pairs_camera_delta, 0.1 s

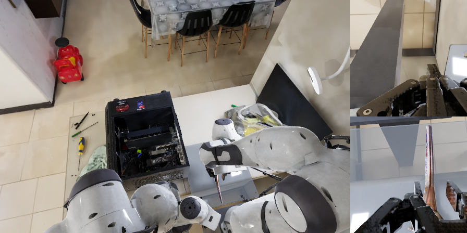R 218 307 959, 7 84 54, -99 13 -8, 36. L 144 466 934, 27 46 84, -22 -82 52, 0. Camera 1041, 0 -53 -85

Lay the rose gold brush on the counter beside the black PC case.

R: position x=+0 y=+6 z=+5 rotation rx=-0.6 ry=+0.5 rz=+0.8 grip=-1 | L: position x=+0 y=+0 z=+0 rotation rx=+0.0 ry=-0.1 rz=+0.0 grip=-1
